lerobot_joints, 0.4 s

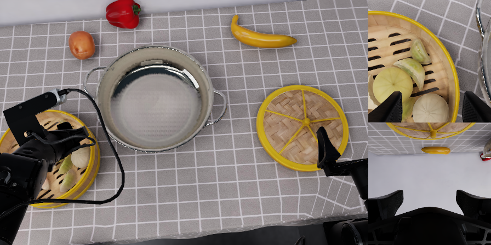R joints 2 1 0 1 14 6, 193 -285 184, 98 6 -19, -5 100 5, 100. L joints -10 57 -34 11 40 -37, 245 276 157, 52 5 -85, 28 -95 12, 46. Camera 20 48 800, 34 -3 -94, -10 -99 0
{"right_j1.pos": 2.3, "right_j2.pos": 0.6, "right_j3.pos": 0.4, "right_j4.pos": 1.1, "right_j5.pos": 14.1, "right_j6.pos": 6.1, "right_grip.pos": 100, "left_j1.pos": -10.2, "left_j2.pos": 57.4, "left_j3.pos": -34.1, "left_j4.pos": 11.4, "left_j5.pos": 39.5, "left_j6.pos": -37.5, "left_grip.pos": 46}

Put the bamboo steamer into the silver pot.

{"right_j1.pos": 2.3, "right_j2.pos": 0.6, "right_j3.pos": 0.4, "right_j4.pos": 1.1, "right_j5.pos": 14.1, "right_j6.pos": 6.1, "right_grip.pos": 100, "left_j1.pos": -16.3, "left_j2.pos": 76.2, "left_j3.pos": -44.4, "left_j4.pos": 17.3, "left_j5.pos": 45.1, "left_j6.pos": -56.7, "left_grip.pos": 28}
